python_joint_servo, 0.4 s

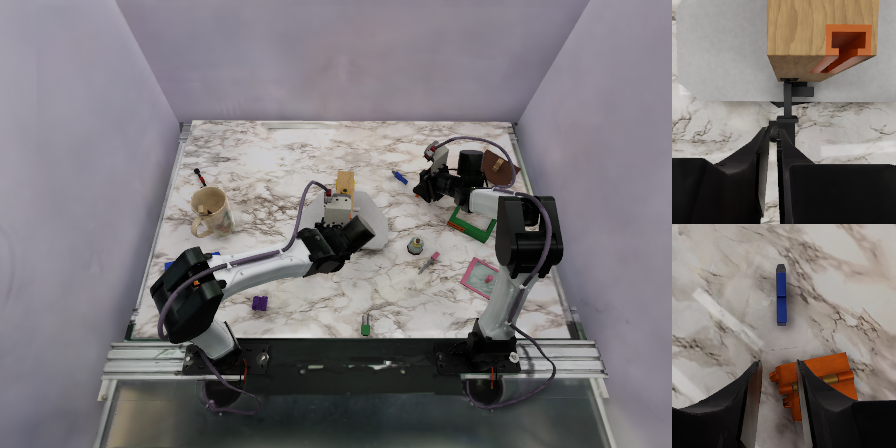R joints 0 113 64 12 -35 -25, 485 -213 46, 64 58 -50, 67 -74 1, 29. L joints -58 91 61 -30 -36 -44, 263 45 101, 72 -3 -69, -5 -100 -1, 6. Camera -162 46 951, 50 -1 -87, -1 -100 1
right.servo_j([0.006, 1.976, 1.111, 0.214, -0.611, -0.430])
right.gripper.move(0.029)
left.servo_j([-1.010, 1.585, 1.072, -0.523, -0.634, -0.776])
left.gripper.move(0.006)

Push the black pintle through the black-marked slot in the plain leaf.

left.servo_j([-1.003, 1.590, 1.078, -0.512, -0.623, -0.766])
left.gripper.move(0.000)
